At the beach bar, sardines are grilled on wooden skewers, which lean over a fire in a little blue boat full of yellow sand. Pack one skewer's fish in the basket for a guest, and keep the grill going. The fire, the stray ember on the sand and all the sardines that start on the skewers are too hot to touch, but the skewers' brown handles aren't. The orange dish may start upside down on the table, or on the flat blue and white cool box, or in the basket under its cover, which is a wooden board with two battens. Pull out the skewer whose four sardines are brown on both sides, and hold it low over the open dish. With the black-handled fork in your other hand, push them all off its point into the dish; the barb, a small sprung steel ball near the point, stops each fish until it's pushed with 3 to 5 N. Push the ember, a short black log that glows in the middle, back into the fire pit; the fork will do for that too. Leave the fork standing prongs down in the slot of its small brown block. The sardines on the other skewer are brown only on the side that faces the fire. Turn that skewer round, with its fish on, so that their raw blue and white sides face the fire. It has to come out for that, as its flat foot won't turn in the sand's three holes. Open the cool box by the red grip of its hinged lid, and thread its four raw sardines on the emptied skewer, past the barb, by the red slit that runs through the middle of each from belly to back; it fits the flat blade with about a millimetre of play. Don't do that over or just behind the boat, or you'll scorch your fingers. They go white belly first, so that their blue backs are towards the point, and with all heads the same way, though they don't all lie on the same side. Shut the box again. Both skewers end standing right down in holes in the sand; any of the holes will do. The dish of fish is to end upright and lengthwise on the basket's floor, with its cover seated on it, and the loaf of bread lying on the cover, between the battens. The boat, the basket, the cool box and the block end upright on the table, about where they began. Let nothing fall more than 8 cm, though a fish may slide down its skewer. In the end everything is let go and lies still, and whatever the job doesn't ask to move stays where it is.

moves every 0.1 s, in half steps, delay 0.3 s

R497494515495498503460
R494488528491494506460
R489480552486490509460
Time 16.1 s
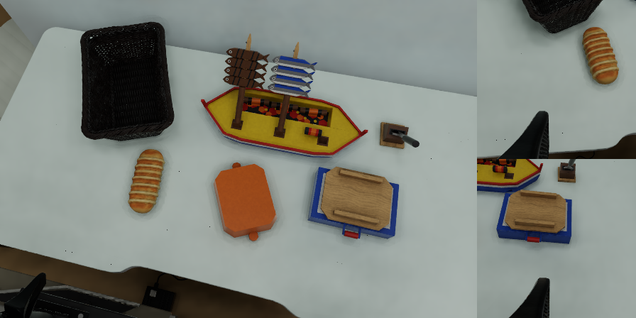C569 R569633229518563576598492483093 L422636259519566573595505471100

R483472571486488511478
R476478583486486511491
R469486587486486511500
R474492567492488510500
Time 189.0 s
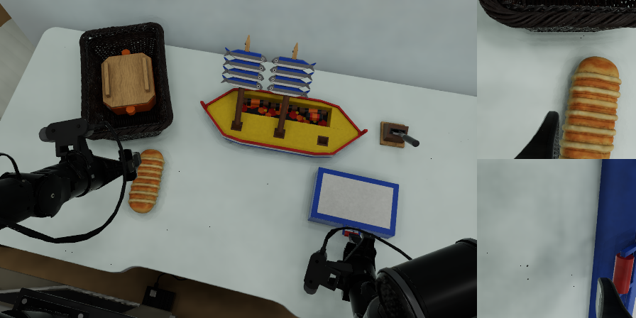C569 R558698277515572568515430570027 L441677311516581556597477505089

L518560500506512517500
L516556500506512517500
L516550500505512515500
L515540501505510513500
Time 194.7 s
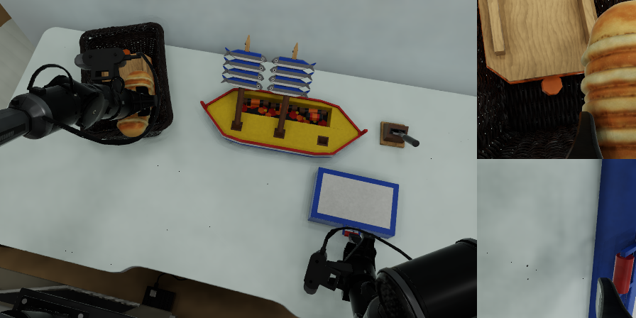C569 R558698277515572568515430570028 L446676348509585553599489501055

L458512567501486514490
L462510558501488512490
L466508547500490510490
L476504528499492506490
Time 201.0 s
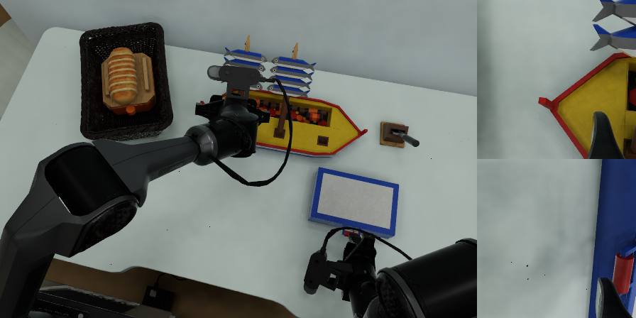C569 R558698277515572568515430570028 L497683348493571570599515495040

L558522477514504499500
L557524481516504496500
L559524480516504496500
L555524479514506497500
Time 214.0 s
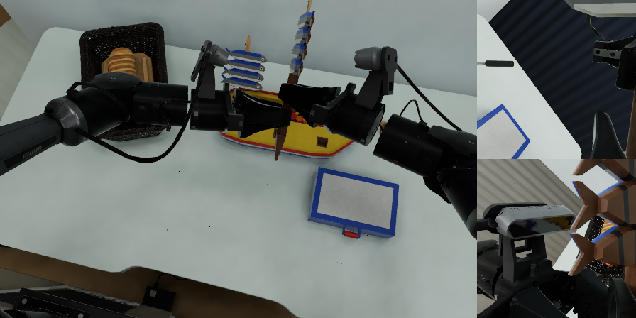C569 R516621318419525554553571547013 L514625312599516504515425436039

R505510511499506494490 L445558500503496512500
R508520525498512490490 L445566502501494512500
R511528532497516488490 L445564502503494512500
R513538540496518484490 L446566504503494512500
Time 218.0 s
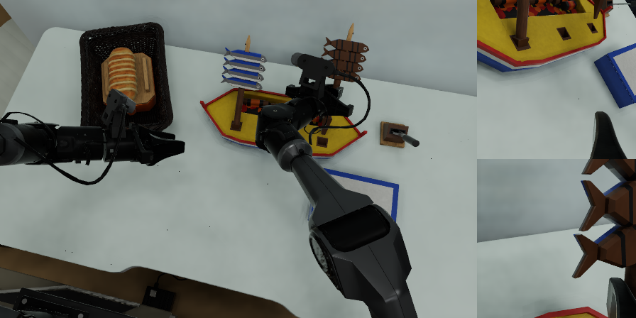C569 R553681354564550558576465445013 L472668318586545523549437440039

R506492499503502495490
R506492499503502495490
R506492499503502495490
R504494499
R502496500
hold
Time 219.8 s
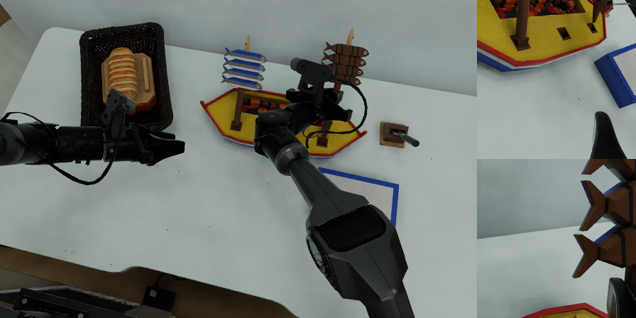C569 R553683352566547558575464444013 L472668318586545523549437440039

R491516479
R495506487
R496504491
R498504490
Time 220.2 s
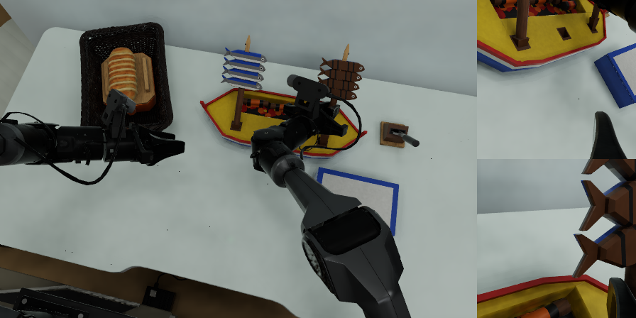C569 R552689348567546559574464444013 L472668318586545523549437440039

R497506488
R497510486
R497510486
R497512486
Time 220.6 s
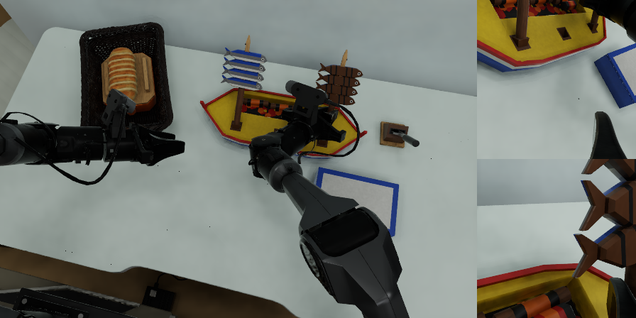C569 R552690346567546559575465444013 L472668318586545523549437440039

R497512488
R497512488
R497512488495500503490
R497512488
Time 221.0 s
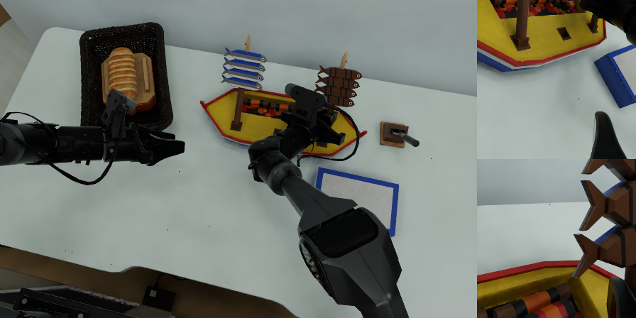C569 R551690346566544560575465443013 L472668318586545523549437440039

R499512488
R499512488
R500510490
R498510492
R500510492
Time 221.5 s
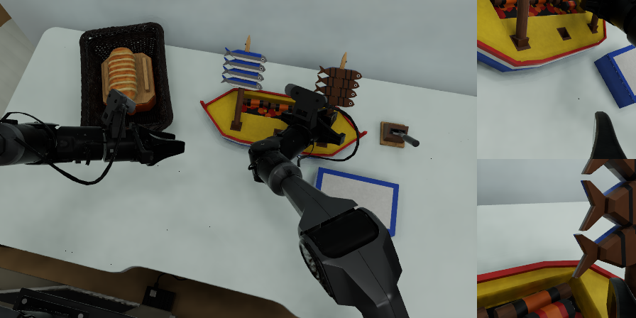C569 R551690345566545560575466444013 L472668318586545523549437440039

R500510492
R498508492496502501523
R501508494496502501523
R499506496498500498517
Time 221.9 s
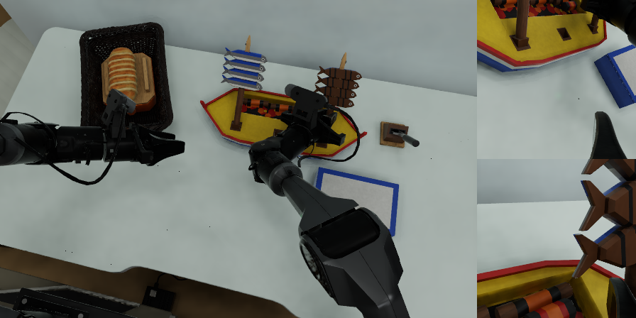C569 R551690345565546560575466444016 L472668318586545523549437440039

R503496505
R504494507
R504494507
R503494505
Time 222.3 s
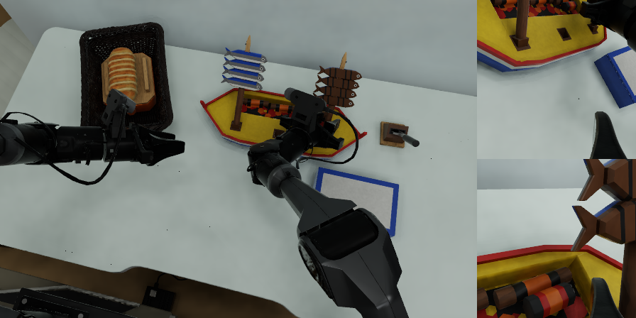C569 R551692343566548558575465444035 L472668318586545523549437440039

R486482491
R468470477504500499500
R453448466
R440428462507500503500
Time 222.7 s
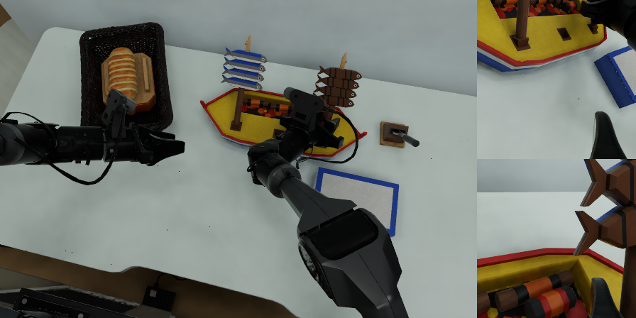C569 R551692343566547559575464445035 L472668318586545523549437440039

R446422469507500505500
R456424477507500503500
R476450485
R491474490
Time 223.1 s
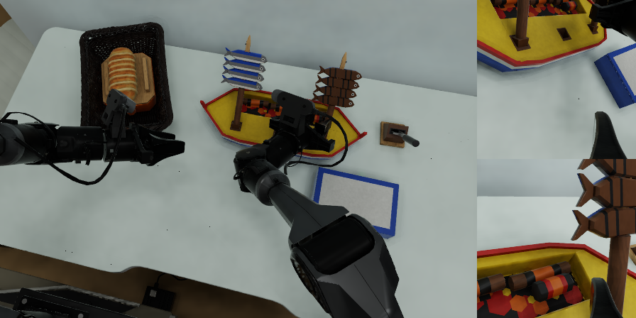C569 R541681338565545562576465445035 L472668318586545523549437440039

R503492493
R505496495
R505496495
R503496497
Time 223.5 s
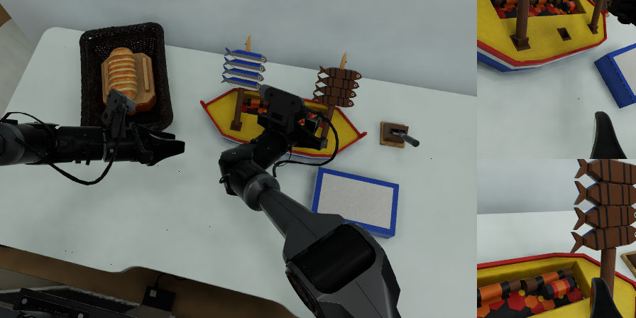C569 R538677337564544563577466445035 L472668318586545523549437440039

R502496498
hold
hold
hold
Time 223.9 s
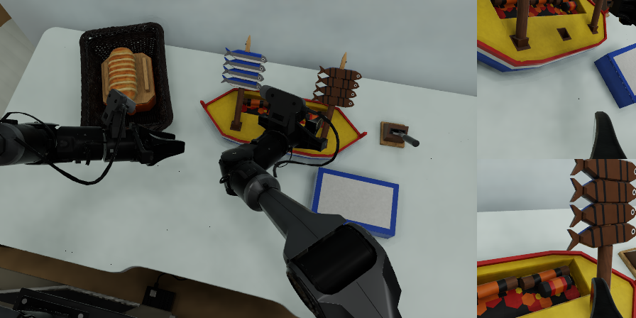C569 R538676337565544562576466445035 L472668318586545523549437440039

hold
hold
hold
hold
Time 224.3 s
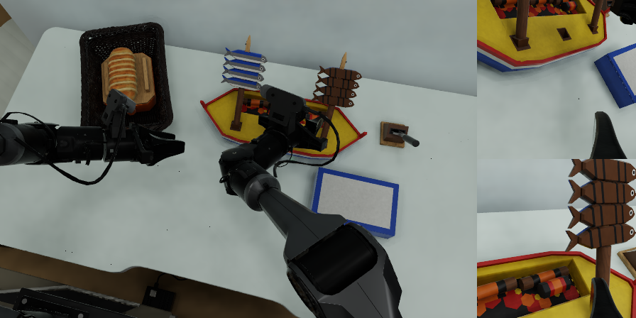C569 R538676337565544562576466445035 L472668318586545523549437440039

hold
hold
hold
hold
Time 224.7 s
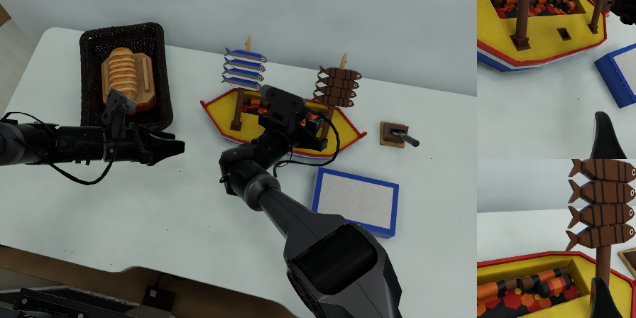C569 R538676337565544562576466445035 L472668318586545523549437440039

hold
hold
hold
hold
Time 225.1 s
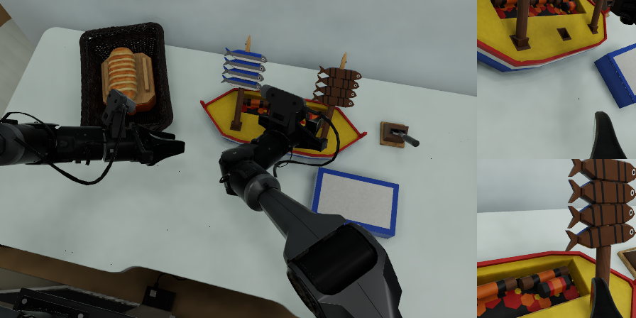C569 R538676337565544562576466445035 L472668318586545523549437440039

done
